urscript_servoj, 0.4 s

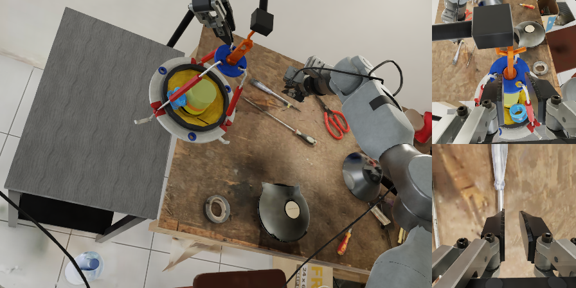R joints 27 60 -94 39 37 -13 -45, 742 -360 62, 37 -5 -93, 91 -20 37, 17. L joints -76 -52 102 -82 -88 16 67, 495 32 468, -1 -71 -71, -100 2 -1, 22. Camera 82 235 926, 40 -37 -84, 11 -89 44
servoj([0.4773, 1.0444, -1.6437, 0.6790, 0.6372, -0.2262, -0.7927]) # right
rq_move(211) # right
servoj([-1.3293, -0.9111, 1.7860, -1.4396, -1.5289, 0.2875, 1.1663]) # left
rq_move(200) # left

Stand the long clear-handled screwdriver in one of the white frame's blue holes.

servoj([0.4577, 1.0570, -1.6420, 0.6522, 0.6407, -0.2137, -0.7870]) # right
rq_move(213) # right
servoj([-1.3355, -0.9078, 1.7884, -1.4289, -1.5267, 0.2881, 1.1749]) # left
rq_move(199) # left
